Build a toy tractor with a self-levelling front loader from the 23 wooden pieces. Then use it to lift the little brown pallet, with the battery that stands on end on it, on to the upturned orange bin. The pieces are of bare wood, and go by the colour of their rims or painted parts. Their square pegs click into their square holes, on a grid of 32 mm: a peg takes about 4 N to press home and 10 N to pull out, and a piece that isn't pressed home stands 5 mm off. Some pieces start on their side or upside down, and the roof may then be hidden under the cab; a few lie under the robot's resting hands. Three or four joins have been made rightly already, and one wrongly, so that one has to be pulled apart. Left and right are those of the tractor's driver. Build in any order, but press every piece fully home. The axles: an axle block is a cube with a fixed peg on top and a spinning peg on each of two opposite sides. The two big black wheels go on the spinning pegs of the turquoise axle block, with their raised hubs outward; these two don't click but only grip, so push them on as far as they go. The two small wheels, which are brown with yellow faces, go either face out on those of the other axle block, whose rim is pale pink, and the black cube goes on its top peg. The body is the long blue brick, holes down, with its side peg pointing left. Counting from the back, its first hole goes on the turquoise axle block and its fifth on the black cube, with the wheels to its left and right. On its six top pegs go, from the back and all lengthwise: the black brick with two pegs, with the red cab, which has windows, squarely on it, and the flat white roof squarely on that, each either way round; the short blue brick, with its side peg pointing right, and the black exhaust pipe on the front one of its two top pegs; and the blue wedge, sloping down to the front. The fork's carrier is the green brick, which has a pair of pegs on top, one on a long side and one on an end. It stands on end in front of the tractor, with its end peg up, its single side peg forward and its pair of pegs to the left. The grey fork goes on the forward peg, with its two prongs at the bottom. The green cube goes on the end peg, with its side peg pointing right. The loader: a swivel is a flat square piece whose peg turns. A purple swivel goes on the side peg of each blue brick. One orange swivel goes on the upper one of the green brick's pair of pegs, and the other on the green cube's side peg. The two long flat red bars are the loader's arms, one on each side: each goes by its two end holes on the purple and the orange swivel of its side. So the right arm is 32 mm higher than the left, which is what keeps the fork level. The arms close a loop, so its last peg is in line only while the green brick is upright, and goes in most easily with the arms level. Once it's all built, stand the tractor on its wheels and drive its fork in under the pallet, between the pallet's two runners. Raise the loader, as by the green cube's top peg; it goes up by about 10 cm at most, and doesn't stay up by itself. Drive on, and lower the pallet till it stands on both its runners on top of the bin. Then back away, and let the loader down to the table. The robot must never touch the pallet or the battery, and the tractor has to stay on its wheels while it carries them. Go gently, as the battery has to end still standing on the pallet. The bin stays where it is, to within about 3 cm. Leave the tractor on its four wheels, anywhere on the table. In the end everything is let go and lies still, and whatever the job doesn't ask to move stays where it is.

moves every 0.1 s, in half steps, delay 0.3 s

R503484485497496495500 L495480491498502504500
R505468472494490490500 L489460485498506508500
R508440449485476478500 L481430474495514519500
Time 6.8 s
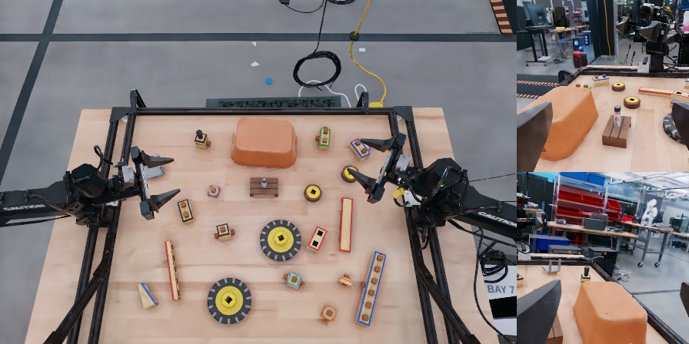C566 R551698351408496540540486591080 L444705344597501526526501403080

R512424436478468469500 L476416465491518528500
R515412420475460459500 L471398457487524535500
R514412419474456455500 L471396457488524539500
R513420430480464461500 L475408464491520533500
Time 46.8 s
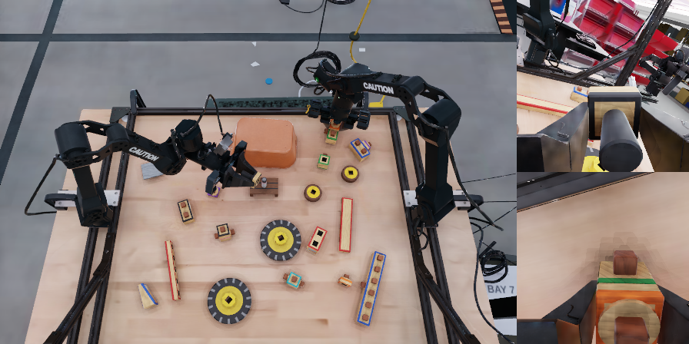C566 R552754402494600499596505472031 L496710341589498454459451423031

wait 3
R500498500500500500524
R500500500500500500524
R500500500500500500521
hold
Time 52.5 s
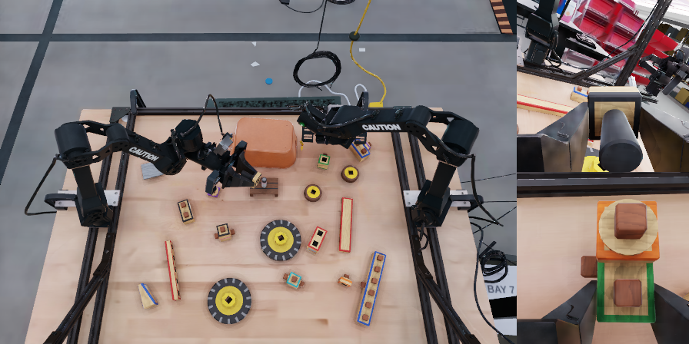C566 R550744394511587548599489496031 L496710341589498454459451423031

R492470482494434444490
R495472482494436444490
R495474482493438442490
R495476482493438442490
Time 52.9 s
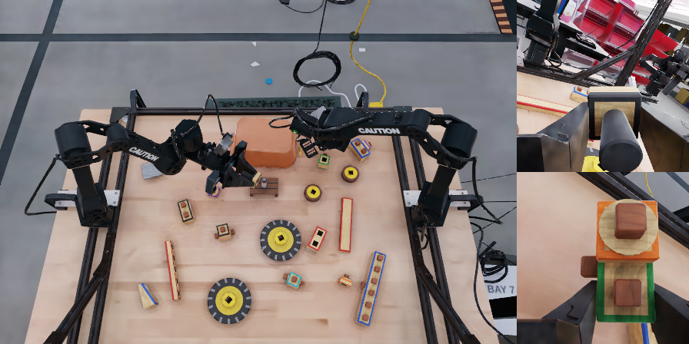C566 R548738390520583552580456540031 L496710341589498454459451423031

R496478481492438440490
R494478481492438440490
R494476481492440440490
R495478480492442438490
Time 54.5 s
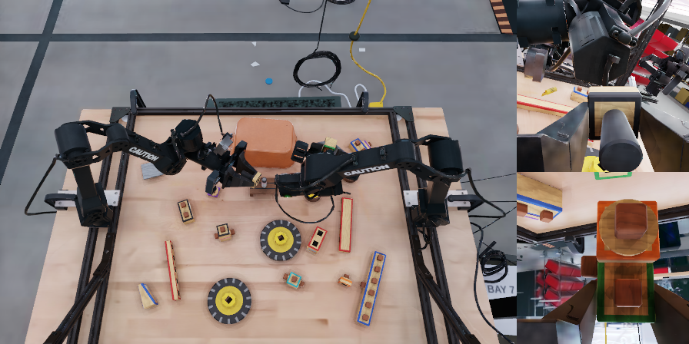C566 R548725371528548583406497534031 L496710341589498454459451423031

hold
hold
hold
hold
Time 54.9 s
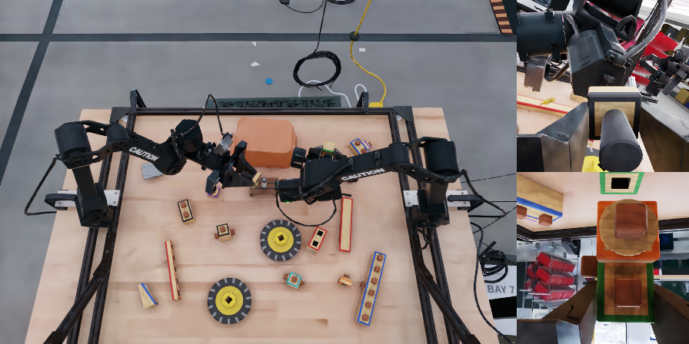C566 R548728371527547584405501530031 L496710341589498454459451423031

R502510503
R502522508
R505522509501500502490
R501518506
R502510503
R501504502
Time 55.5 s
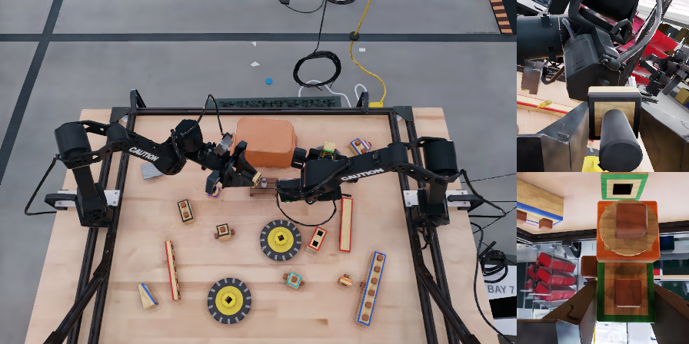C566 R548730371527547584405500531031 L496710341589498454459451423031

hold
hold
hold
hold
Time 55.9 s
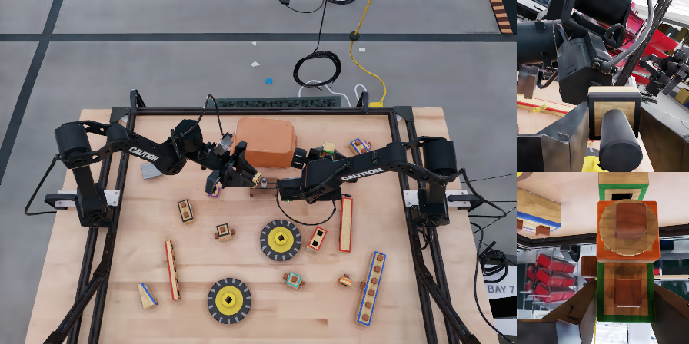C566 R548732372526547584405499530031 L496710341589498454459451423031

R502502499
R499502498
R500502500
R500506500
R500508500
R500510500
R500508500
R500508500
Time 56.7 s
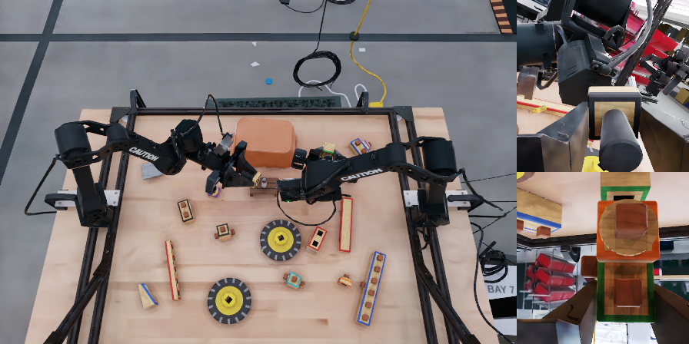C566 R548732372527547584405500530031 L496710341589498454459451423031

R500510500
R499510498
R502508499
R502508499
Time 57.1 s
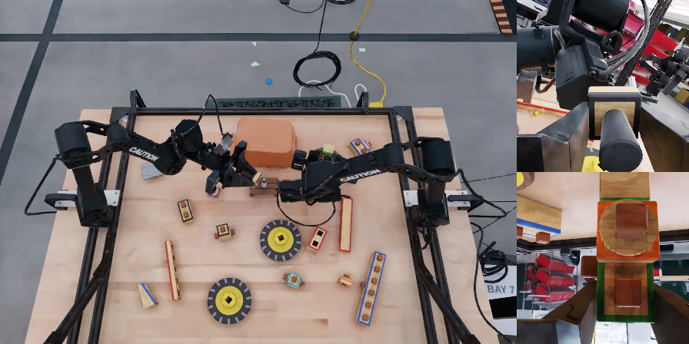C566 R548734372527547584405500530031 L496710341589498454459451423031

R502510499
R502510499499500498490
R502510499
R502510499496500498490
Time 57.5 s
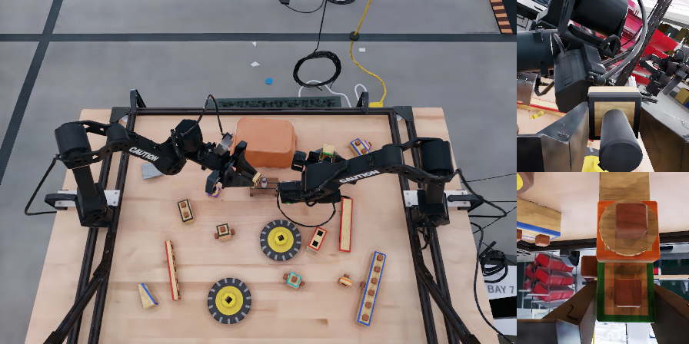C566 R548735372526546585405500530031 L496710341589498454459451423031

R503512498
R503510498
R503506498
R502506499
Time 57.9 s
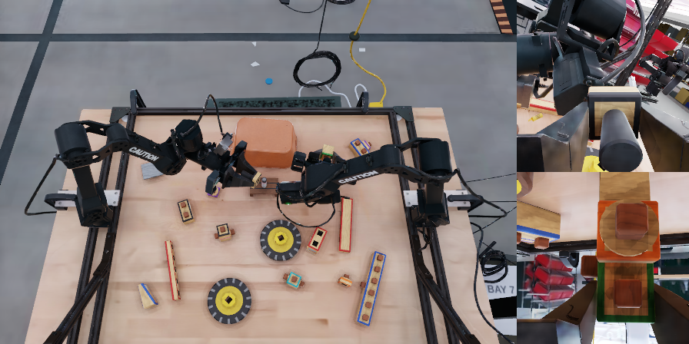C566 R548736372526546585404500530031 L496710341589498454459451423031

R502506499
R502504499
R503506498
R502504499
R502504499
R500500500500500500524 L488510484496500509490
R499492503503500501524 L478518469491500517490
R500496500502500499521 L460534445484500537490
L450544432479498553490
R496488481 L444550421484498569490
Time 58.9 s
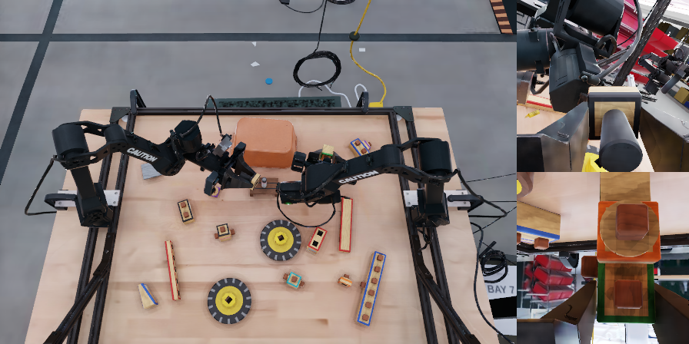C566 R548736372526547584404500529041 L494711339588500453460449424031

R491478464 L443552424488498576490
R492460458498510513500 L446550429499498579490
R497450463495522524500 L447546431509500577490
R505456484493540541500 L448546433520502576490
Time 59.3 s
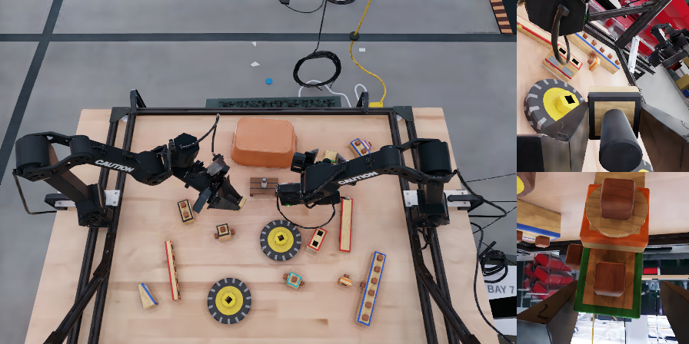C566 R548734370526546585404500529053 L484720325583529453485430431031

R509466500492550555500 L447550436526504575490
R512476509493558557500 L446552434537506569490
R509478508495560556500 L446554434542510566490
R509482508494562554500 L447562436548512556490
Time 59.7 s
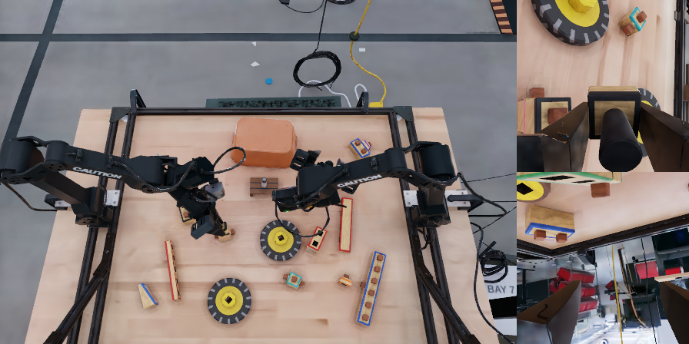C566 R547727364532554578413484547053 L472729312555571457521438424031

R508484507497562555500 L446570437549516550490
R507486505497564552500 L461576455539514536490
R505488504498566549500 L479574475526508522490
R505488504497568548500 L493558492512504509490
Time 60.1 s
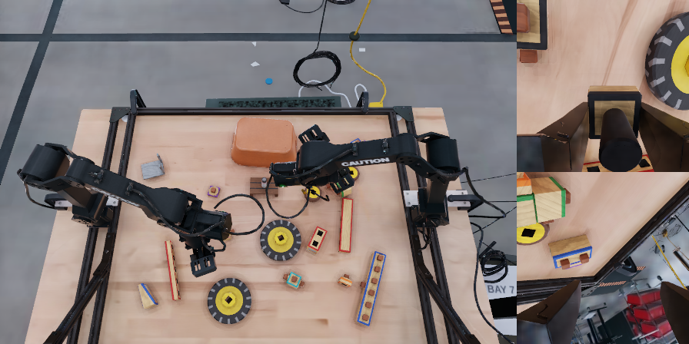C566 R547724365537570561452458577053 L460739299516597481534477409031

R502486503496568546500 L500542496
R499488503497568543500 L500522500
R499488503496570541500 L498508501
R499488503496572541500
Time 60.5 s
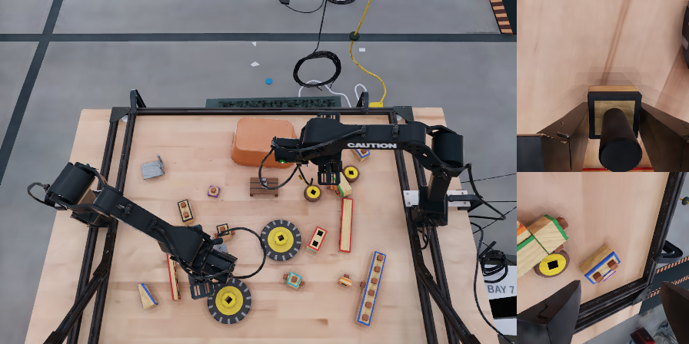C566 R546721366535583543506452588053 L456751295501600497530497405031

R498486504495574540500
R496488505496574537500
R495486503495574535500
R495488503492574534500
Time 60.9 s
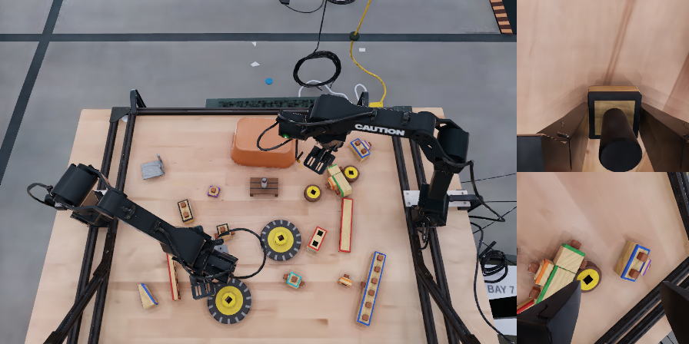C566 R545718367527593525559463572053 L456753295501600497530497405031

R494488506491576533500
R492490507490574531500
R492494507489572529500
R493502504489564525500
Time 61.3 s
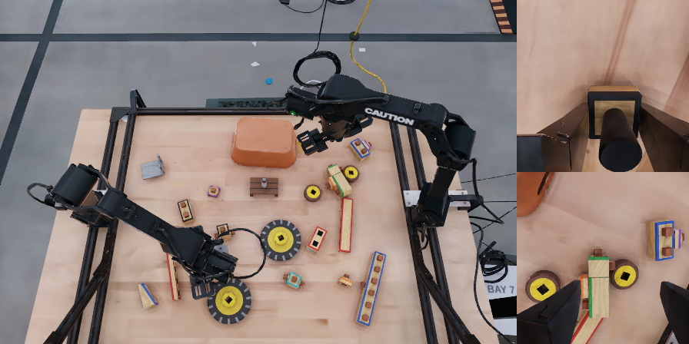C566 R543715369514598511593484531053 L456753295501600497530497405031

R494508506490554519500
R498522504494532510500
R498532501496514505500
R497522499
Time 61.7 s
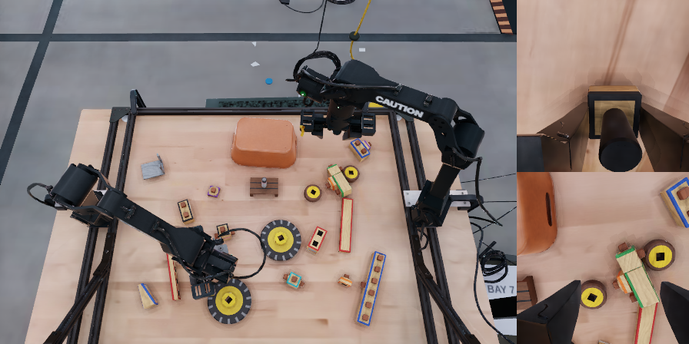C566 R542714372499600501599502485053 L456753295501600497530497405031

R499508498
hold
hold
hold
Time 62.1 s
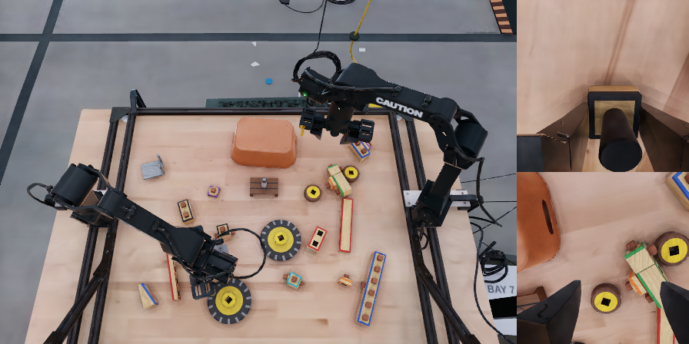C566 R542719372495600499597505475053 L456753295501600497530497405031

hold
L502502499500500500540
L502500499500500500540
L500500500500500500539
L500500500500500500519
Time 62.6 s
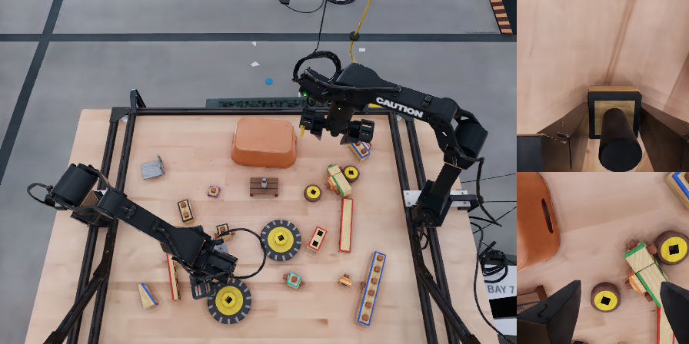C566 R542719372495600499597505475053 L456753295501600497530497405033

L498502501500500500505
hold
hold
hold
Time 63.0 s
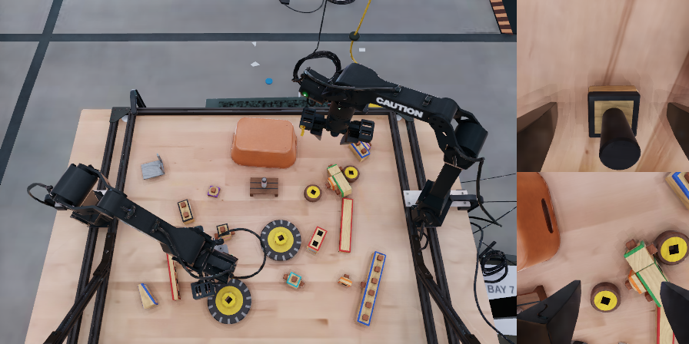C566 R542719372495600499597505475053 L456753295501600497530497405074

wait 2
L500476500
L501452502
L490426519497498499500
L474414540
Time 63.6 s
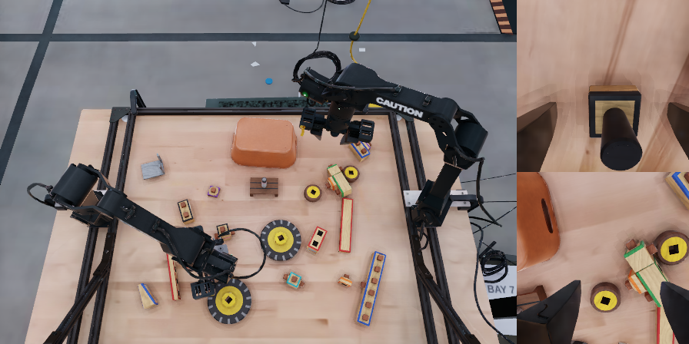C566 R542719372495600499597505475053 L456753295502600497530496405074

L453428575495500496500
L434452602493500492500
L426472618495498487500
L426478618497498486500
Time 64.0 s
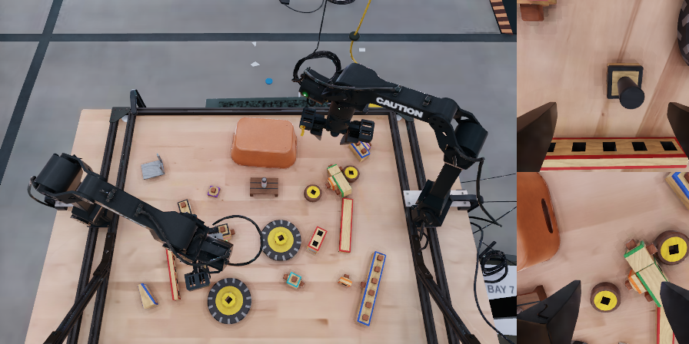C566 R542719372495600499597505475053 L453738300502600495531495405074

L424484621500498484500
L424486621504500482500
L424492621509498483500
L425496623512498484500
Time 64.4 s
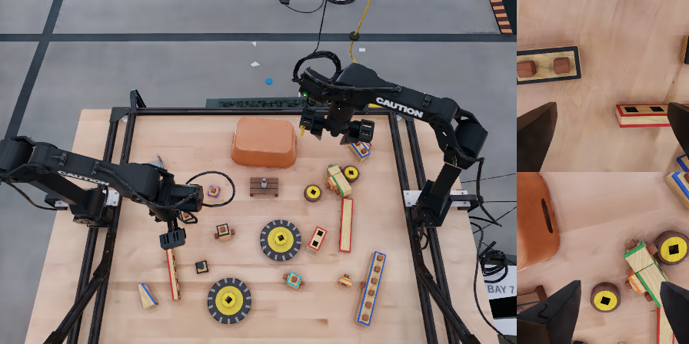C566 R542719372495600499597505475053 L439732323511599492531488406074

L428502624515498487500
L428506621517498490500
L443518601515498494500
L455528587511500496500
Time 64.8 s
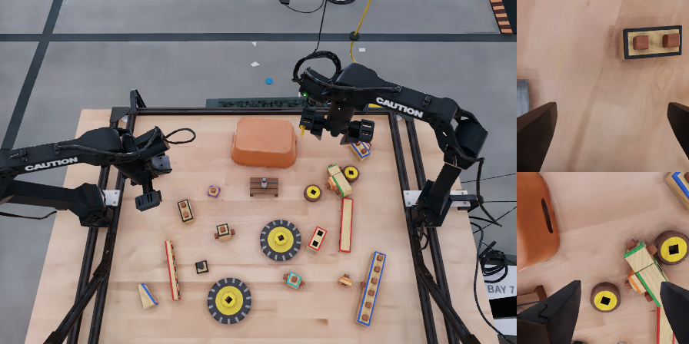C566 R542719372495600499597505475053 L424730347523597497531489406074

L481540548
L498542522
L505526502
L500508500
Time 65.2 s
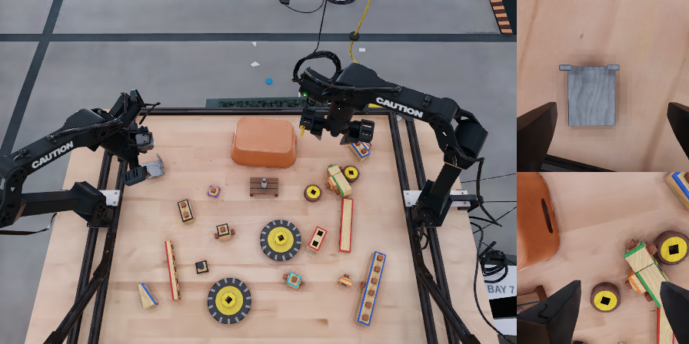C566 R542719372495600499597505475053 L414734366528596505531496405074

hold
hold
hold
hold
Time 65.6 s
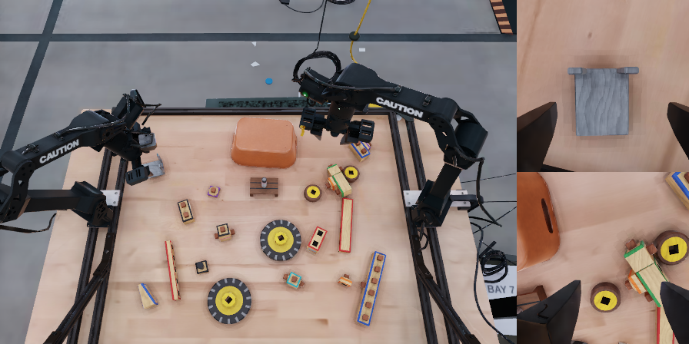C566 R542719372495600499597505475053 L415738367528596505531496405074

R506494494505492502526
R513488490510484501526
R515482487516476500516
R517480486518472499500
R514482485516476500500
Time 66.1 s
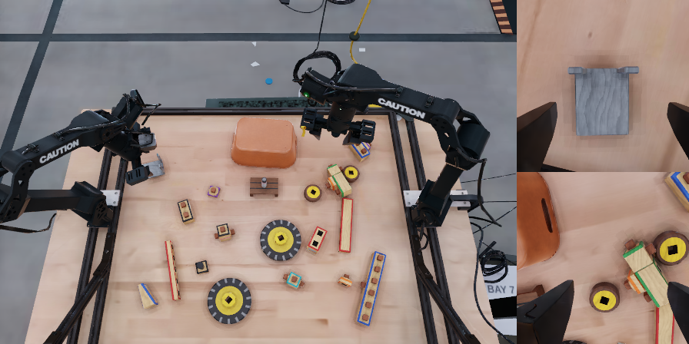C566 R543718372494600501597506477070 L415738367528596505531496405074

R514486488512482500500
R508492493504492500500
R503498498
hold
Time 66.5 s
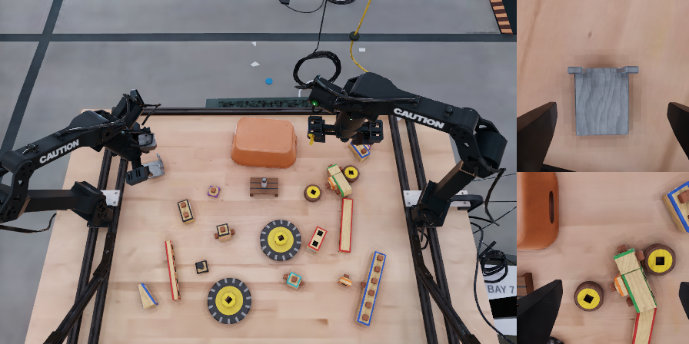C566 R545714369493599511600508495078 L415738367528596505531496405074

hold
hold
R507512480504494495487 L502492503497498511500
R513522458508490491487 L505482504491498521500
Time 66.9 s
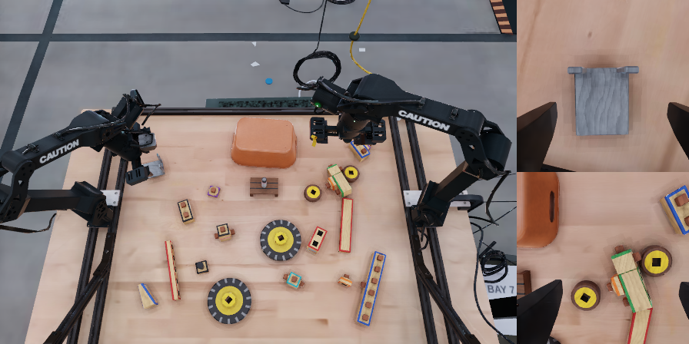C566 R546713368493599512600508497078 L415738367528596505531496405074

R523540427522478483491 L508480509491498533500
R530550407534468479500 L507486512490496540500
R535564395549456481500 L505508509494498526500
R534572393556448489500 L500524504499500510500
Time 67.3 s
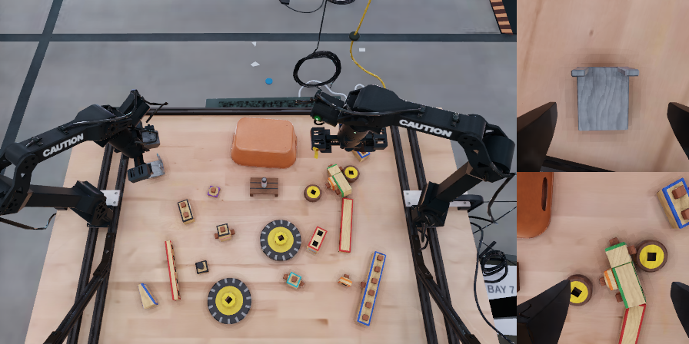C566 R548716362497599516600503503067 L415736368519598502532496405074

R524580424549454497500 L497522499
R517580456536464503500 L500508500
R508562493518480504500
R499544514508492502500
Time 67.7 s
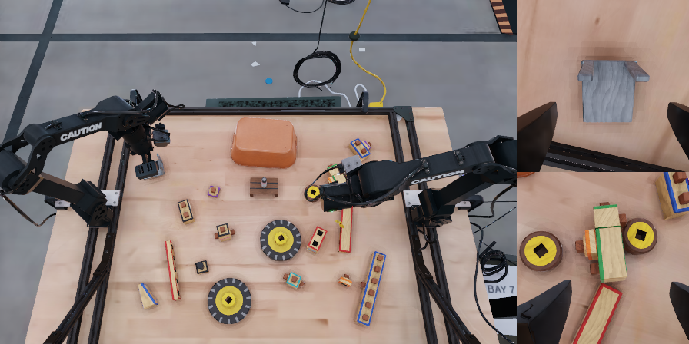C566 R554728342497588547594487532066 L416737369504600499533498406074

R495520516
R498506505
hold
hold
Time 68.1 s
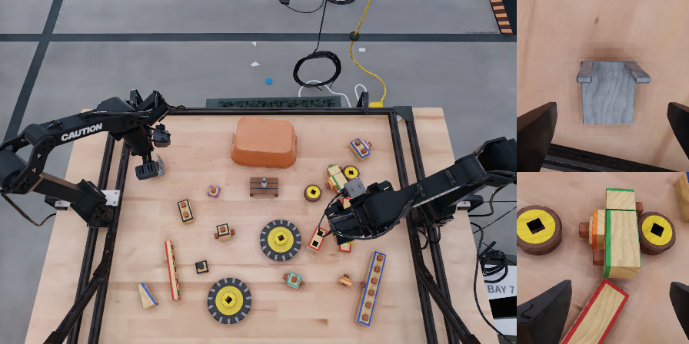C566 R555739340488582556590484542066 L416738369504600499533498406074

hold
hold
hold
R497516515496502505500 L501520502
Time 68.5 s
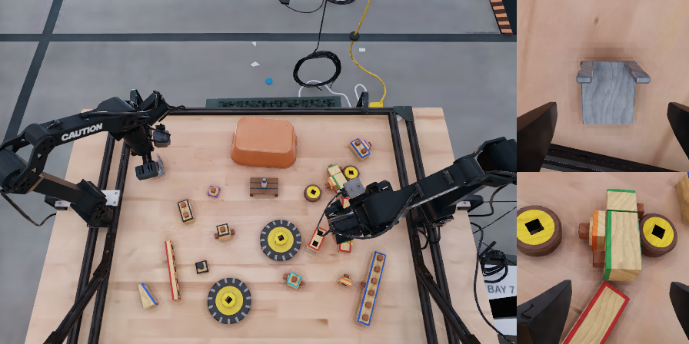C566 R555740341488581557589484542066 L416738369504600499533497406074

R496534530492504507500 L501542502
R494548538496502505500 L500562500
R490552540 L500568500
R494544533 L500556500
R498532524 L500538500
R499516510 L499518498
